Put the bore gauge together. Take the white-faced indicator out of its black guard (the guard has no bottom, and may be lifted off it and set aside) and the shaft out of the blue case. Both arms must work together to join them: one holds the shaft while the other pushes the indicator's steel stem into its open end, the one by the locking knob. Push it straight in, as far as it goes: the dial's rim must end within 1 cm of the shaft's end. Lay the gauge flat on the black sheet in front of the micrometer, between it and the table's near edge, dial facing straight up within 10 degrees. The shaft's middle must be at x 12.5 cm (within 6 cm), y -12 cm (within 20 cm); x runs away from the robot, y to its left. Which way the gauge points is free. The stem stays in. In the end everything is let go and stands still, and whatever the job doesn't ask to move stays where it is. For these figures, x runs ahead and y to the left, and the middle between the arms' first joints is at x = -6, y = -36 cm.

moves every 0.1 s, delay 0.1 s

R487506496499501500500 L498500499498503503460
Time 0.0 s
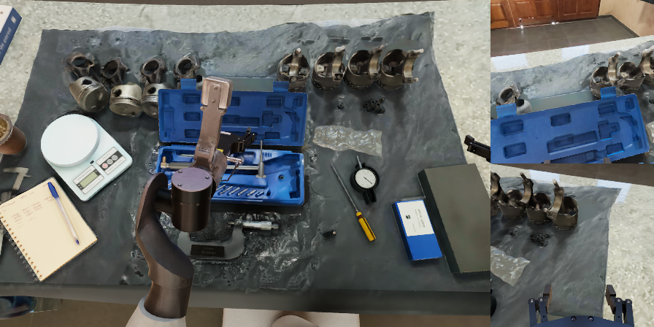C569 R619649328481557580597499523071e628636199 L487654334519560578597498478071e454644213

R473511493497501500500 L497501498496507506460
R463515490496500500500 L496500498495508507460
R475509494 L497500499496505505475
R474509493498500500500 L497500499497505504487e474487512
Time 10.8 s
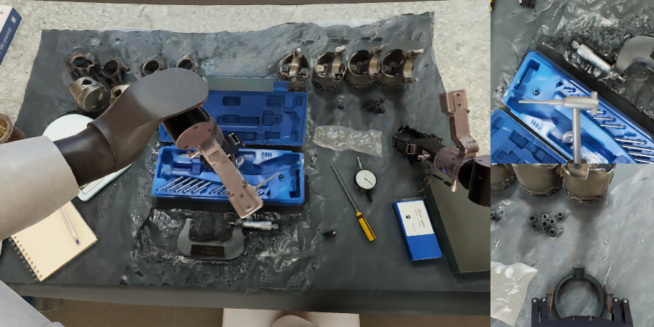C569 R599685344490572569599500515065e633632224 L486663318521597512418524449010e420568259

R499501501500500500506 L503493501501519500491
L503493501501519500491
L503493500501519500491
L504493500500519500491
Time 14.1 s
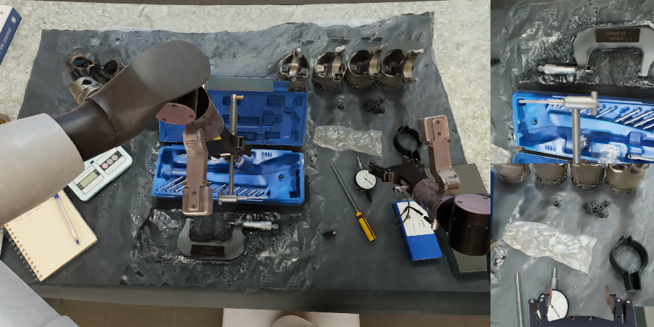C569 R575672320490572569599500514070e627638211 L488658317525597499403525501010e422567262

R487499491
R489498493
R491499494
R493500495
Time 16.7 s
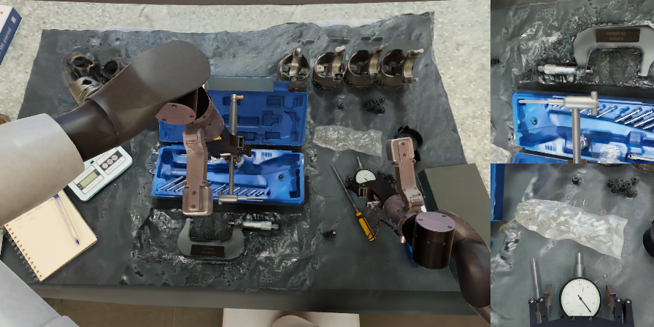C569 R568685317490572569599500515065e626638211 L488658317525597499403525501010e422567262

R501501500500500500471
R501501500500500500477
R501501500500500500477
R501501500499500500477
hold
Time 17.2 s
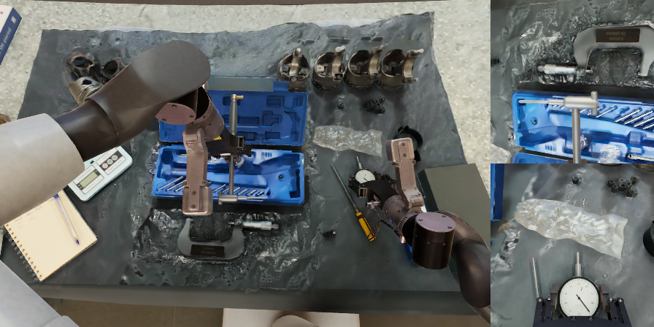C569 R568685317490572569599500515054e626638211 L488658317525597499403525501010e422567262

hold
hold
hold
R500488500500499500490 L503501497500508500491
R500475499 L506501493501516500491
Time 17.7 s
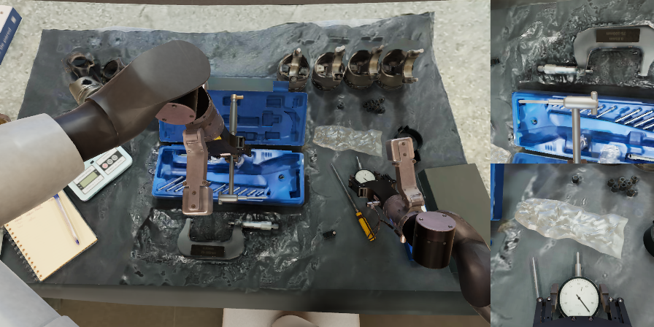C569 R568685317489573568599500515054e627637211 L488658317524597499403524503010e422568262

R498469498502491500490 L508501492500518500491
R496472497502483501490 L508502491500518500491
R500479495501480500490 L508502492500519500491
R500482496502481499490 L508502492499519500491
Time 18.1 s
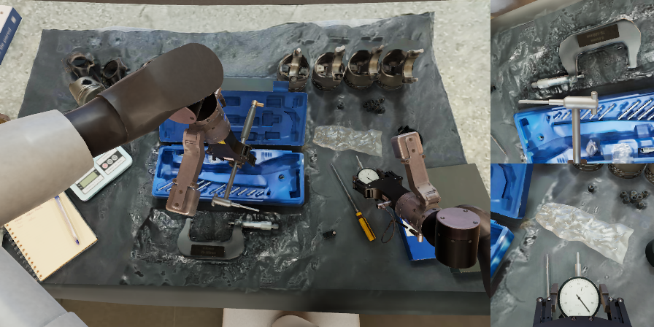C569 R566676314475573564594502535054e636631213 L491658313523597493408524532010e424569264

R500486495502481499490 L508502492499518500491
R497487494501480500490 L508502492500518500491
R499487494501480499490 L509502491500518499491
R499487495501481499490 L509502491499519499491e515478511
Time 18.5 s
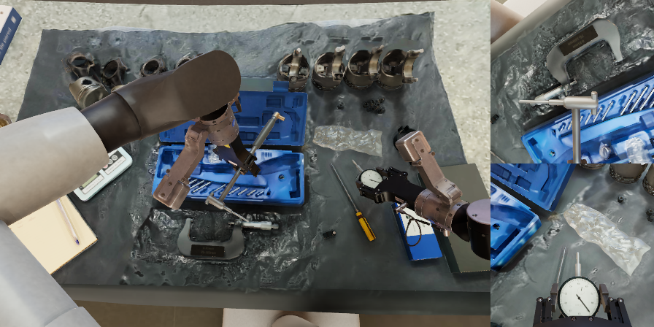C569 R565671311458572555580501560054e647619217 L494659310521597487421525555010e427570267

R500489495501481499490 L506501491500519501491
R499488495501481500490 L505501493500518501491
R499489495501481500490 L507502490499519500491e513489509
R499489495502481500490 L507502490499519500491
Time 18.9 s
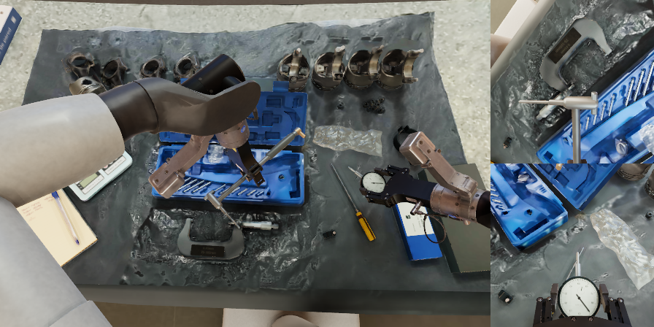C569 R564667308444572541560501580054e653610221 L497660306517597481439525575010e432564271

R499489495501481499490 L507501492500519501491
R499489495501481499490 L507502491500519500491
R498487496501481500490 L507502491500519500491e521477508
R498488495501481500490 L506502491500518501491e522478508
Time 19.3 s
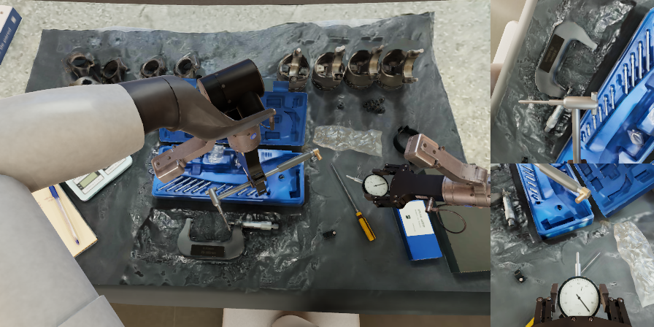C569 R563664304435572523535501594054e654605226 L500660303512597477462525589010e438560274

R498492499501489500490 L502500496501511501491
R497493498501490501490 L502501496500509500491
R497493494500488501490 L503502495500512500491
R498493496501488500490 L504502494500512501491
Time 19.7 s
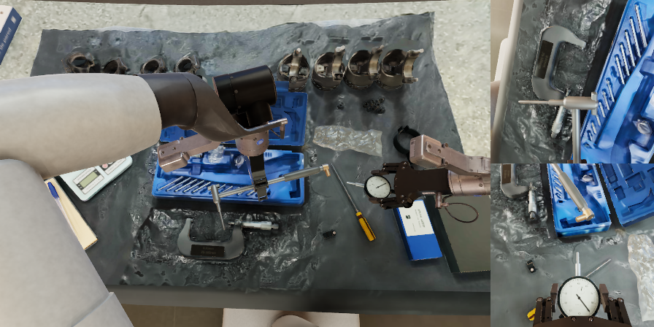C569 R563661302432572511518501598054e653604230 L501660301507597477479524595010e443555276

R497493497501488500490 L504502494500511501491
R497493496500488500490 L504501494500512500491
R497492497501488500490 L503501494499512500491
R497494498501491501490 L502501496499508500491e500506502
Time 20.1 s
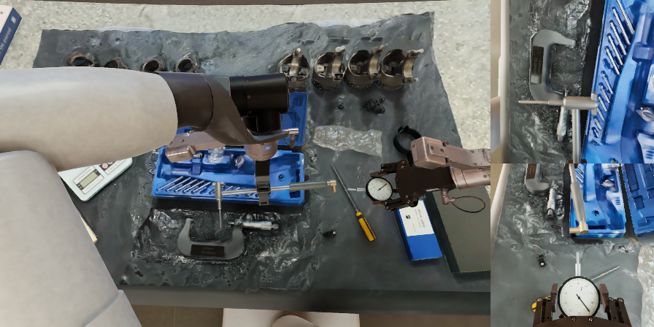C569 R563659301431572500501501600054e652604234 L503660299503597476495524597010e446553277

R497496500500496501490 L501502499500503500491e496508501
R499499500 L502501499
L500501499
R499499499
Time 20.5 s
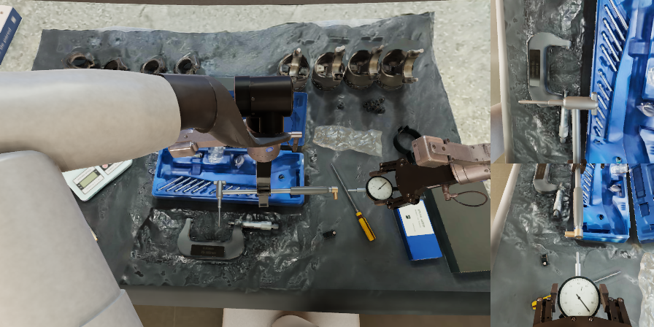C569 R562658301431572498498501600054e651604236 L503660298502597476498524597010e446554278

R499499498
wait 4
R495499500
R491499501500501499490
R488498501
R488498501
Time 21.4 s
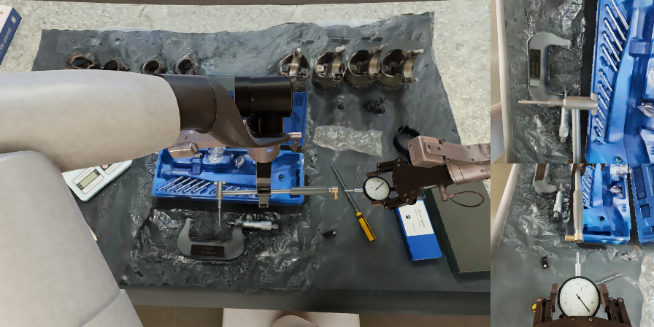C569 R559658301431572498498501600054e651604237 L503661298502597476498524597010e446554278

R493499501
R494500501
R493500501
R493499500
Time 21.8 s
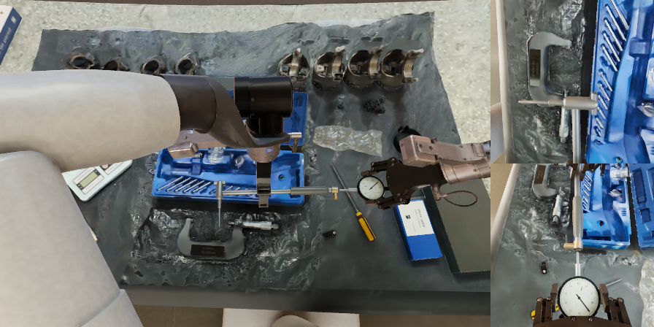C569 R557657301431572498498501600054e650605238 L503661298502597476498524597010e446554278

R493499500e500496504
R493500501e500496504
R495500501
R496500501
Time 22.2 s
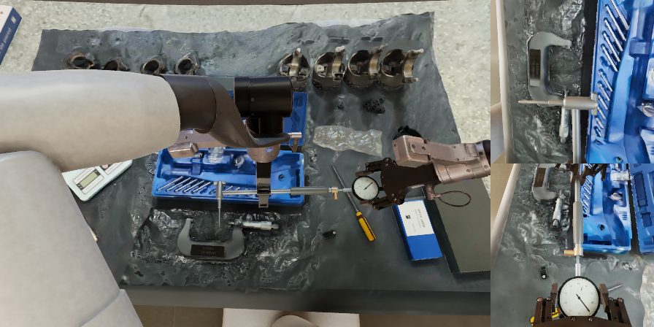C569 R554657301431572498498501600054e649605239 L503661298502597476497524597010e446554278

R498500500
hold
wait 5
R498500501
R497500501
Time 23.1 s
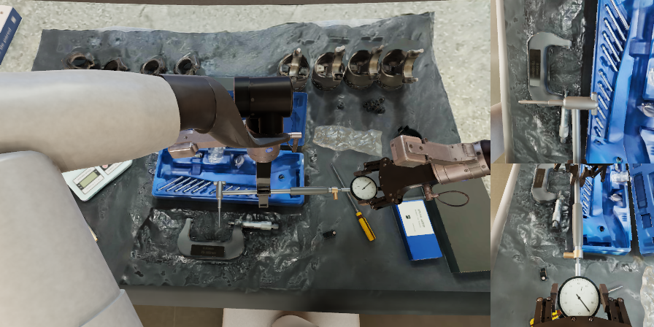C569 R554657301431572498498501600054e649605240 L503661298502597476497524597010e446554278

R497500501
R497501501
R497501501
R497500500
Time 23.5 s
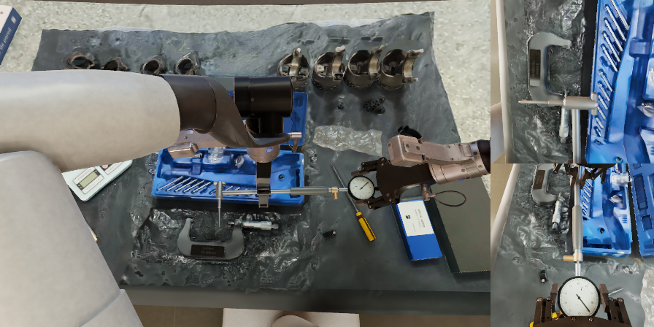C569 R552657301431572498498501600054e648605240 L503661298502597476497524597010e446554278

R497500501
R496500500
R496500500
R496500500
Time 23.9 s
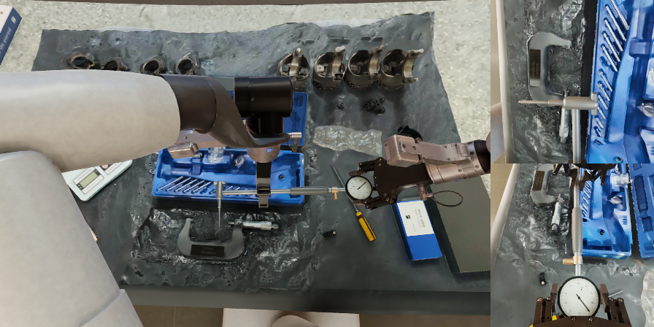C569 R551658301431572498498501600054e648606241 L503661298502597476497524597010e446554278

R497500500
hold
hold
hold
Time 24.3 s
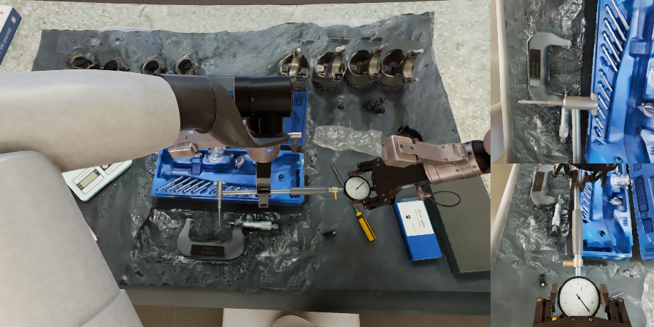C569 R550658301431572498498501600054e648606241 L503661298502597476497524597010e446554278

R497499501
R495500500
R494500500
R494500499
R493500500
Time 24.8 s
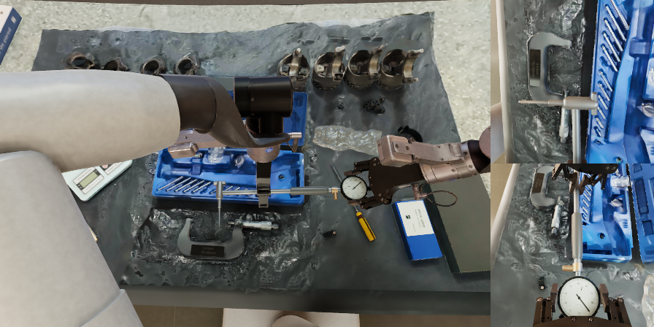C569 R548658301431572498498501600054e647607242 L503661298502597476497524597010e446554278

R493500500
R496500500
hold
hold
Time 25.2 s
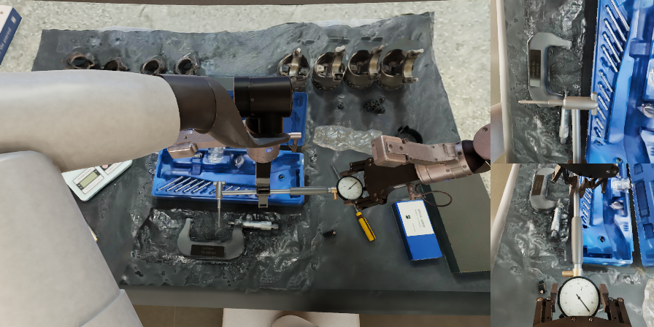C569 R547658301431573498498501600054e647607242 L503661298502597476497524597010e445555277

hold
R499504486 L501504486
R500509471 L501508471
R500508473 L501507473
R500508474 L501507474
R501509470 L502508470
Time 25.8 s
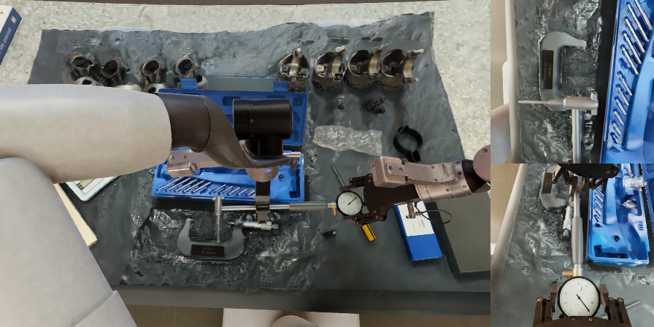C569 R546661292431573499498500600054e649607237 L503664289502597477497523597010e442557276

R500507473 L502506474
R500508474 L502506474
R501510470 L502508470500500501491
R500508473 L501506473e499502500
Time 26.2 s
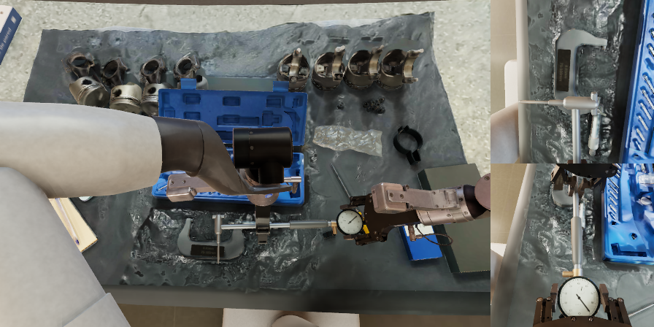C569 R547664281431573499499500600054e652606231 L503667278501597477496523597010e439560275

R500507473 L501507474e499501500
R500509469 L501509470
R500507472 L501507473
R500509473 L501508474
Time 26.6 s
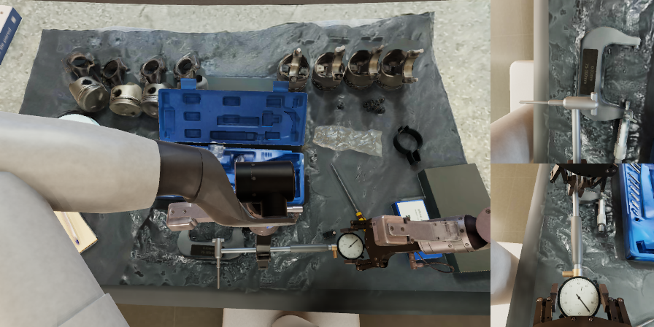C569 R547667270431573498498501600054e655604225 L503670267501597476497524597010e438563275

R500512471 L501512471e502505503
R499509475 L501508475e505499503
R500514483e500504489 L500513484
R500520488e499507490 L501520489
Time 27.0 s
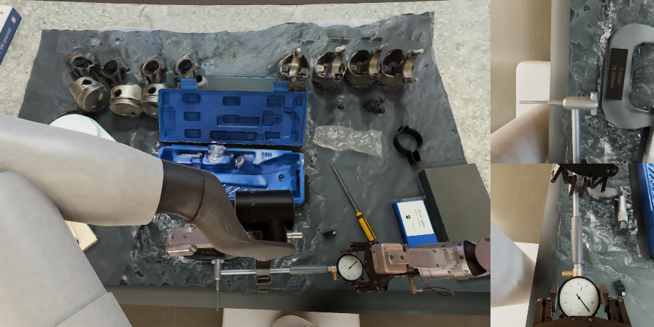C569 R547672263431573499498499600054e656603221 L503675260501597477497523597010e438565276

R499517488 L501516488
R500515494 L501514494
R500515499 L501515499
R500515499 L501515499
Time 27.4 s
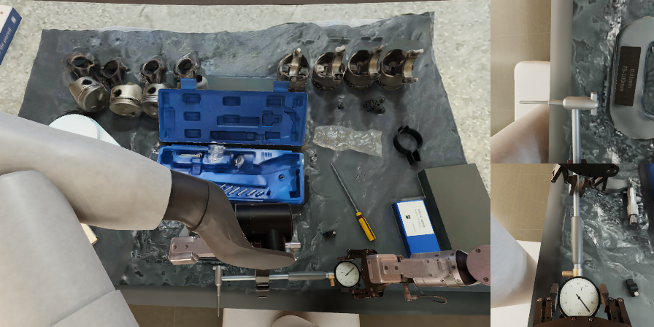C569 R546679260431573498498500600054e655605219 L503681257501597476497524597010e439569277

R500512499 L501512499
R500508499 L501507499
R500506499 L501506499
R500507500 L501507500
